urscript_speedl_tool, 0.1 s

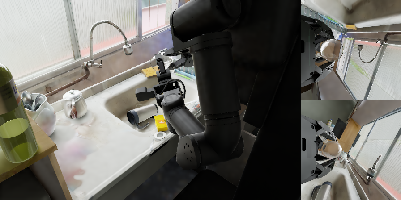R 48 459 946, -96 -2 -28, -15 88 45, 76. L 42 463 946, -14 -11 98, -24 -96 -15, 82. Camera 817, 0 58 81, 100 0 0

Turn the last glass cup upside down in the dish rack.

speedl(in_tool([-0.003, -0.011, 0.003, 0.03, 0.00, 0.03]), a=5) # right
rq_move(160) # right
speedl(in_tool([-0.007, 0.003, 0.002, 0.00, 0.00, 0.00]), a=5) # left
rq_move(0) # left
